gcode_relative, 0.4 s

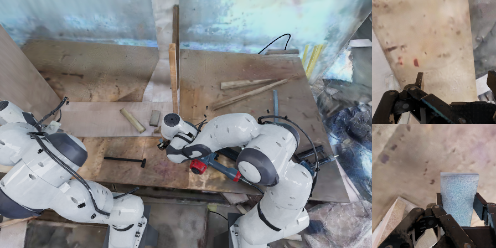R 386 144 110, 12 12 -99, -67 74 1, 47. L 274 728 213, -1 0 -100, -98 18 1, 88. Camera -116 17 1141, 54 3 -84, 8 -100 1

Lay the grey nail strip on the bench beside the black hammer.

T1 G91 G1 X-5.5 Y57.9 Z-14.4 A-0.3 B0.0 C4.8 S6.1
